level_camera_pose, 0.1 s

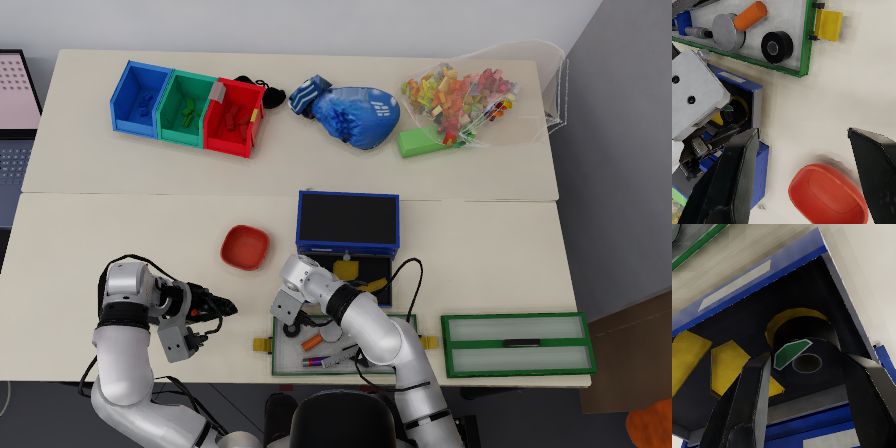R -27 962 269, 11 97 20, -84 -1 54, 34. L -181 878 185, 58 81 -1, -81 58 -7, 44. Camera 1018, 2 93 37, 100 -2 0
R493741317511597520416499554034 L455719296558581499419558493044

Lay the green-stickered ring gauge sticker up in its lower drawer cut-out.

R494741317511597520416498554000 L455719296558581499419558493043
